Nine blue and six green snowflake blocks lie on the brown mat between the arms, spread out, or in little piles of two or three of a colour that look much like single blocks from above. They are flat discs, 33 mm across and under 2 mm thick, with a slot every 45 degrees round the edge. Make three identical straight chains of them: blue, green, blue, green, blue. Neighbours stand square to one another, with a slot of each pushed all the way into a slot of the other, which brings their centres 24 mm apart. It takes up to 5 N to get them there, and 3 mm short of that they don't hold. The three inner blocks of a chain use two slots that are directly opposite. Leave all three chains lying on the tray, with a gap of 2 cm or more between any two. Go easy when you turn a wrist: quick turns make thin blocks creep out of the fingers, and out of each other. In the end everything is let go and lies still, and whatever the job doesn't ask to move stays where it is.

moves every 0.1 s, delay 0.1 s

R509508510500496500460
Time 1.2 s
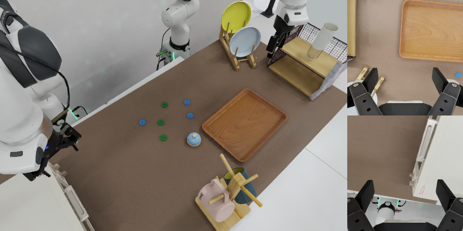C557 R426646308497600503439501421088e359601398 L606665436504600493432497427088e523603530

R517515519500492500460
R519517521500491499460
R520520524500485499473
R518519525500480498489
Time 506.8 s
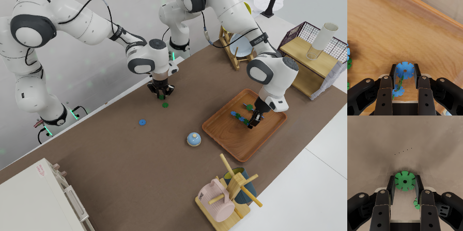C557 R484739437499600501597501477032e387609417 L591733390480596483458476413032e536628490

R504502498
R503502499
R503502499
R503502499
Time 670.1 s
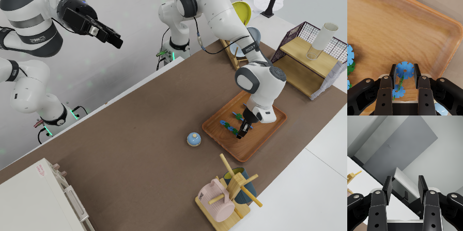C557 R468583353570494429447428455041e311611401 L576733375480596482454475415032e531631485

hold
hold
hold
hold
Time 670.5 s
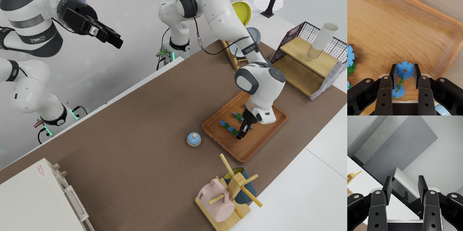C557 R468583353570494429447428455041e311611401 L576733376481597483454476415032e531632484

hold
hold
hold
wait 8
L499500501501500500517
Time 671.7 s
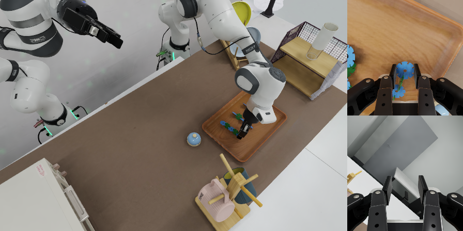C557 R468583353570494429447428455041e311611401 L576733375481597482454475415032e531632484

L499500501501500500517
L499500501501500500517
L499500500500500501509
hold
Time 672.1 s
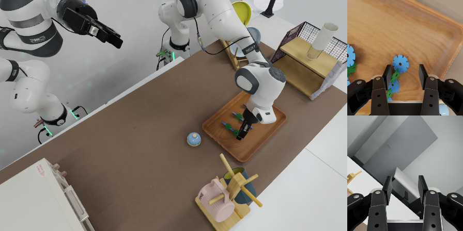C557 R468582353570494429447428455041e311611401 L576733375481597483454476414049e531632484

hold
L504477505
L508453509
L505432519
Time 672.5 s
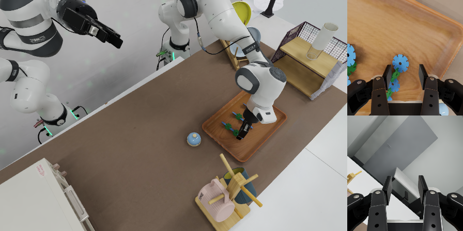C557 R468582353570494429447428455041e311611401 L576731375481597483454476414049e531631485

L501420529
L490419540
L480425547
L470435555
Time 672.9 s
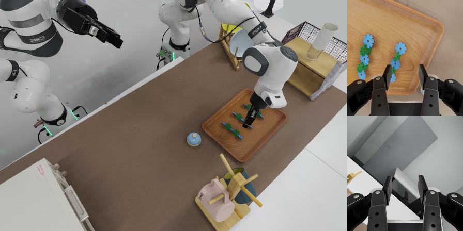C557 R468582353570494429447428455041e311611401 L578709380481597483454475415049e530623493

L463442560
L461453557
L461461554
L467472545
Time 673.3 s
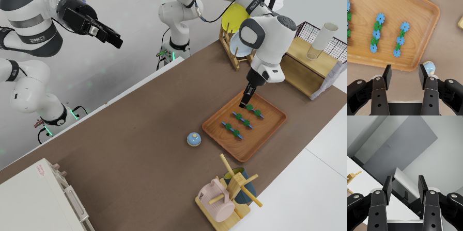C557 R468582353570494429447428455041e311611401 L571690393481597483454476414049e525611507

L473480538
L479489529
L484494522
L487499516
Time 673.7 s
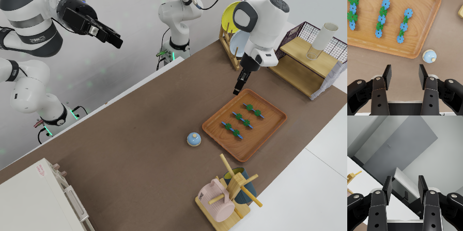C557 R468582353570494429447428455041e311611401 L565683401481597483455476414049e522606518

L490501511
L491502509
L492502508
L492501508
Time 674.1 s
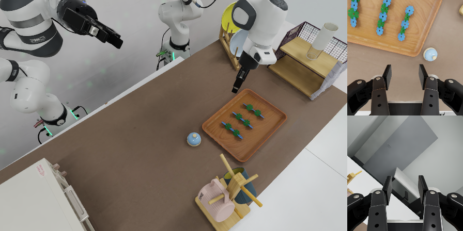C557 R468583353570494429447428455041e311611401 L564683403480597483455476414049e521605520

L492501508
L493500507
L496500505
L500499502
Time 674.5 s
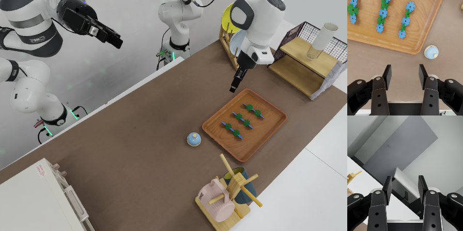C557 R468583353570494429447428455041e311611401 L562683405480597484454476414049e521605521

hold
L502501499
L502501498
L501501497
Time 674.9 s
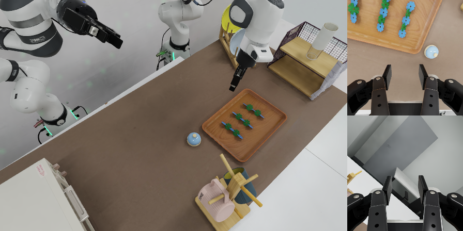C557 R468583353570494429447428455041e311611401 L562683405480596483455475414049e520604523

L501500498
L501500498
L501500498
L501500498
L501500498
L501500498
L501500498
L501500498
L501500498
L501500498
L501500498
L501501498
L501501498
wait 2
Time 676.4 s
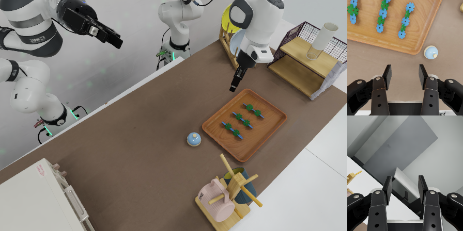C557 R468583353570494429447428455041e311611401 L562683405481596482455475414049e520604522

done
